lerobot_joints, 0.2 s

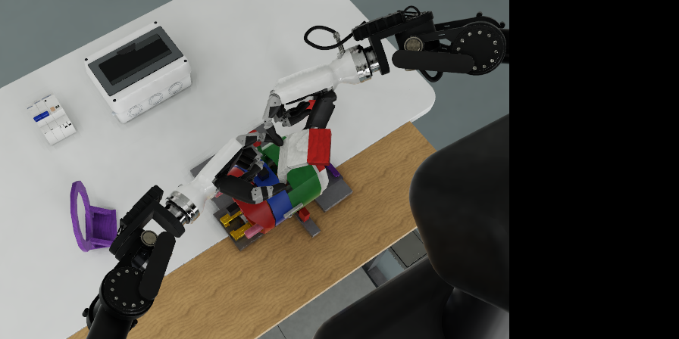R joints 86 -43 -4 84 -40 23 18, 359 -14 363, -75 64 -17, 57 75 33, 10, tips -109 119 150, -122 157 165, -106 114 121, -122 112 104, -143 110 95. L joints -51 32 -19 -81 42 -21 -23, 344 4 336, -53 -81 25, 84 -54 0, 65, tips 47 98 186, 49 194 195, 52 125 145, 71 130 131, 93 133 126. Camera 27 244 1173, 36 -22 -91, -52 -85 0
{"right_j1.pos": 86.2, "right_j2.pos": -43.3, "right_j3.pos": -4.0, "right_j4.pos": 83.9, "right_j5.pos": -39.6, "right_j6.pos": 23.0, "right_j7.pos": 18.3, "right_grip.pos": 11, "right_thumb_x.pos": -108.7, "right_thumb_y.pos": 119.4, "right_thumb_z.pos": 149.9, "right_index_x.pos": -122.0, "right_index_y.pos": 156.9, "right_index_z.pos": 165.3, "right_middle_x.pos": -106.3, "right_middle_y.pos": 114.0, "right_middle_z.pos": 121.1, "right_ring_x.pos": -122.0, "right_ring_y.pos": 112.1, "right_ring_z.pos": 104.1, "right_little_x.pos": -143.3, "right_little_y.pos": 110.0, "right_little_z.pos": 95.2, "left_j1.pos": -51.1, "left_j2.pos": 31.7, "left_j3.pos": -19.4, "left_j4.pos": -80.5, "left_j5.pos": 42.3, "left_j6.pos": -20.8, "left_j7.pos": -22.7, "left_grip.pos": 67, "left_thumb_x.pos": 46.8, "left_thumb_y.pos": 98.0, "left_thumb_z.pos": 186.1, "left_index_x.pos": 49.0, "left_index_y.pos": 193.8, "left_index_z.pos": 195.3, "left_middle_x.pos": 52.4, "left_middle_y.pos": 124.8, "left_middle_z.pos": 144.7, "left_ring_x.pos": 70.6, "left_ring_y.pos": 129.6, "left_ring_z.pos": 131.2, "left_little_x.pos": 92.7, "left_little_y.pos": 133.1, "left_little_z.pos": 125.7}

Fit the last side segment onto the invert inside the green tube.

{"right_j1.pos": 86.2, "right_j2.pos": -43.3, "right_j3.pos": -4.0, "right_j4.pos": 83.9, "right_j5.pos": -39.6, "right_j6.pos": 23.0, "right_j7.pos": 18.3, "right_grip.pos": 0, "right_thumb_x.pos": -108.7, "right_thumb_y.pos": 119.4, "right_thumb_z.pos": 149.9, "right_index_x.pos": -122.0, "right_index_y.pos": 157.0, "right_index_z.pos": 165.4, "right_middle_x.pos": -106.3, "right_middle_y.pos": 114.0, "right_middle_z.pos": 121.1, "right_ring_x.pos": -122.0, "right_ring_y.pos": 112.1, "right_ring_z.pos": 104.1, "right_little_x.pos": -143.3, "right_little_y.pos": 110.0, "right_little_z.pos": 95.2, "left_j1.pos": -51.1, "left_j2.pos": 31.6, "left_j3.pos": -19.4, "left_j4.pos": -80.3, "left_j5.pos": 42.3, "left_j6.pos": -20.8, "left_j7.pos": -22.9, "left_grip.pos": 73, "left_thumb_x.pos": 46.9, "left_thumb_y.pos": 98.7, "left_thumb_z.pos": 186.2, "left_index_x.pos": 49.0, "left_index_y.pos": 193.8, "left_index_z.pos": 195.3, "left_middle_x.pos": 52.4, "left_middle_y.pos": 124.8, "left_middle_z.pos": 144.7, "left_ring_x.pos": 70.6, "left_ring_y.pos": 129.6, "left_ring_z.pos": 131.2, "left_little_x.pos": 92.7, "left_little_y.pos": 133.1, "left_little_z.pos": 125.7}
